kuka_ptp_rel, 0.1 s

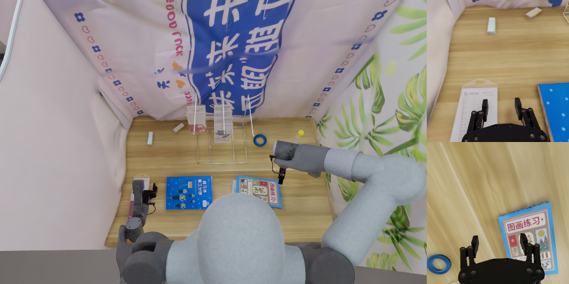R joints 109 35 -137 -103 -114 -60 -27, 359 -236 119, -5 -20 -98, -97 26 0, 71. L joints 49 15 -19 -114 -21 16 -7, 288 382 39, 81 7 -59, 9 -100 0, 46. Camera 35 54 1211, 39 2 -92, 5 -100 -1

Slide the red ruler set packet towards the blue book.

L: PTP_REL {A1 2.86, A2 -0.29, A3 -1.32, A4 -0.46, A5 -0.43, A6 -1.99, A7 -1.45}
L: GRIP(45.7)
